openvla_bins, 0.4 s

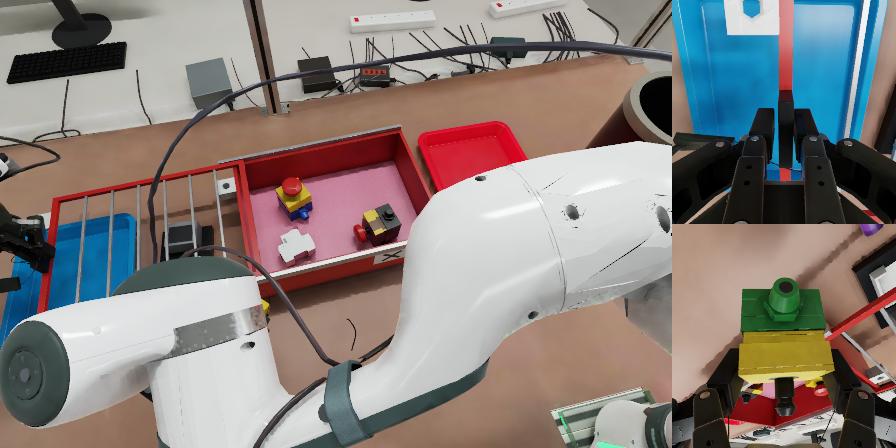R -154 142 598, 13 13 98, -86 -48 18, 65. L -576 56 705, 1 48 88, 97 -22 12, 17. Camera 790, -1 -48 -88

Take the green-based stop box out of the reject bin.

119 156 142 146 117 93 79 128 128 128 128 128 128 50
